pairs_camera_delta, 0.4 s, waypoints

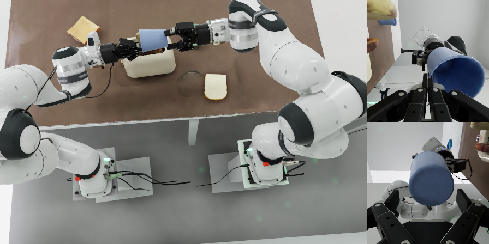R -66 -298 956, -99 16 -1, 3 26 97, 88. L -149 -289 1000, 98 -17 -6, -11 -26 -96, 3. Camera 1145, -1 -27 -96

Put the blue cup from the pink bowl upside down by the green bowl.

R: position x=-24 y=-9 z=+3 rotation rx=-0.9 ry=-0.9 rz=+1.3 grip=-1 | L: grip=-3
